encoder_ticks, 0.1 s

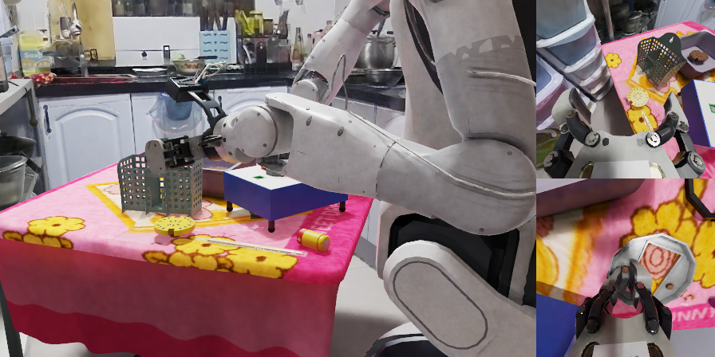R joints 14 -75 -79 -77 69 8 14, 520 -256 21, 32 2 -95, 8 -100 0, 10. L joints 112 -79 -89 -121 79 -2 -26, 454 247 193, 95 -13 -29, -13 -99 0, 126. Camera -159 890 395, 52 -81 -28, -84 -54 0
2210,1192,1146,1169,2831,2137,2202,10,3326,1144,1035,667,2942,2026,1751,126

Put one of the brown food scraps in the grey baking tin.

2263,1196,1144,1137,2829,2138,2221,0,3326,1144,1035,667,2942,2026,1751,126
